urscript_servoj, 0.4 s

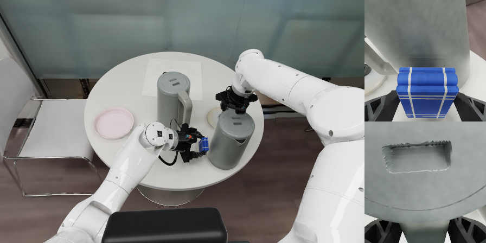R joints 25 -61 -53 -63 -24 -50 26, 595 -264 214, 24 -1 -97, 4 100 0, 35. L joints 58 -91 -60 -65 27 6 -58, 497 -164 93, 21 -79 -57, -94 -1 -34, 51. Camera 7 4 870, 62 -9 -78, -6 -100 7
servoj([0.4297, -1.0669, -0.9238, -1.1026, -0.4102, -0.8691, 0.4563]) # right
rq_move(133) # right
servoj([1.0141, -1.5912, -1.0421, -1.1337, 0.4710, 0.0973, -1.0055]) # left
rq_move(76) # left

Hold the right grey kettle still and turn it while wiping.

rq_move(255) # right
servoj([1.0182, -1.5738, -1.0523, -1.1644, 0.4647, 0.1072, -1.0210]) # left
rq_move(217) # left
